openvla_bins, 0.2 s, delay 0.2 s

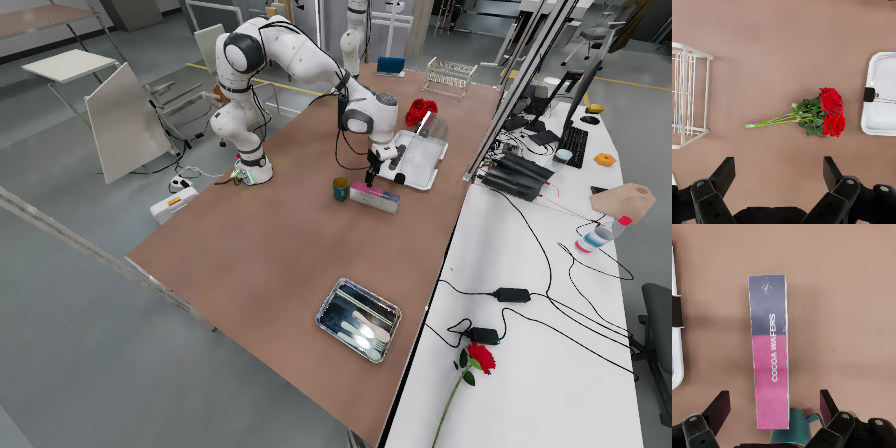R 161 -190 1021, 1 58 81, -43 74 -52, 88. L 618 -1040 1254, 4 60 80, -40 74 -53, 88. Camera 861, -1 -60 -80

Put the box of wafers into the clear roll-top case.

128 129 129 128 128 129 255 128 128 128 128 128 128 255
